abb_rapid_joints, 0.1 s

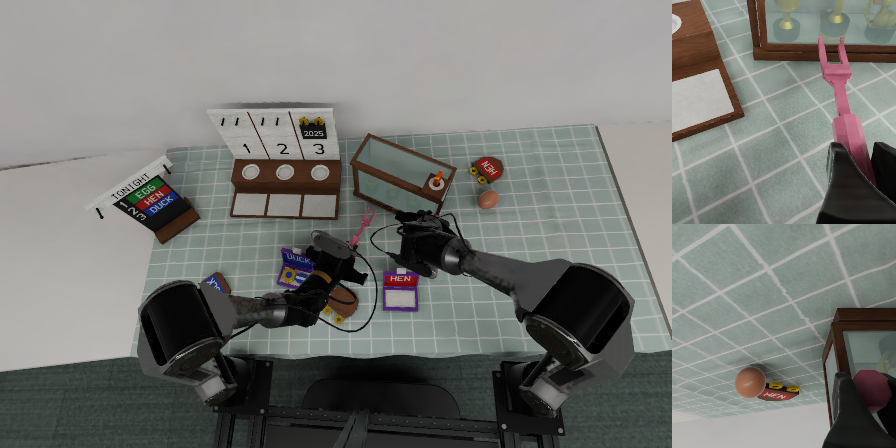R joints 48 103 -57 -48 48 -72, 326 -140 87, 51 -27 -82, 47 88 0, 20. L joints -53 100 -27 -41 -38 19, 275 48 68, 72 -38 -58, -47 -88 0, 16. Camera 0 0 850, 39 10 -91, 2 -100 -9
T_ROB_R: MoveAbsJ [48.2,102.7,-57.1,-48.3,48.1,-72.3], vmax, fine, tool0;
T_ROB_R: g_MoveTo 19.9;
T_ROB_L: MoveAbsJ [-53.2,100.2,-27.2,-40.7,-38.0,18.7], vmax, fine, tool0;
T_ROB_L: g_MoveTo 16.3;

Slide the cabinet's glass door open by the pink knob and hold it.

T_ROB_R: MoveAbsJ [48.0,102.3,-56.6,-48.2,48.1,-72.3], vmax, fine, tool0;
T_ROB_R: g_MoveTo 0.0;
T_ROB_L: g_MoveTo 0.0;
